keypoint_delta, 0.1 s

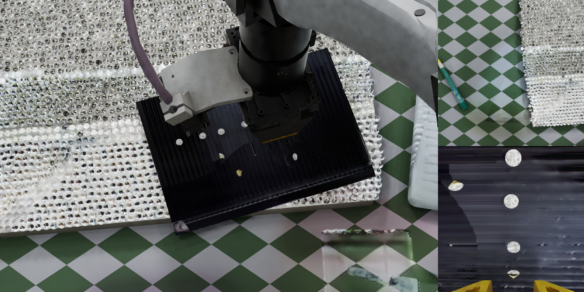R 35 666 308, -1 100 -3, -29 3 96, 21. L -273 399 260, -2 89 46, 100 1 2, 94. Camera 718, -1 93 38, 100 1 0

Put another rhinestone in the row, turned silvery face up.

R499501499498500506501499497 L500500500500500500500500500
